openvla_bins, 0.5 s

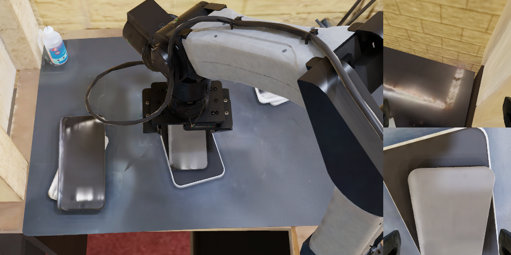R -9 -1 752, -4 40 92, 100 -3 6, 82. L -366 15 426, -31 -49 82, 93 -32 16, 98. Camera 721, 4 -41 -91

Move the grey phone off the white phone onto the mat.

128 130 132 127 128 128 210 128 128 128 128 128 128 255
